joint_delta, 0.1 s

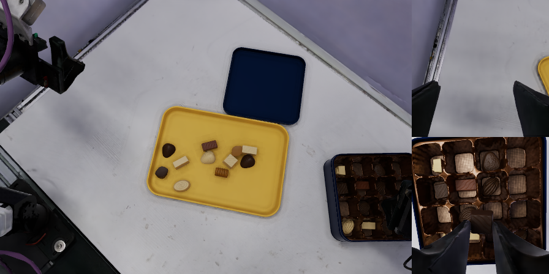R joints 2 127 109 -39 -24 -28, 531 -233 102, 49 42 -76, 62 -79 -4, 25. L joints 28 58 52 -27 14 9, 293 421 223, 84 17 -51, 20 -98 0, 86. Camera 247 -6 762, 19 20 -96, 68 -73 -2

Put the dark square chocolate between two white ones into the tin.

R489502481539516507494 L500500500500500500501
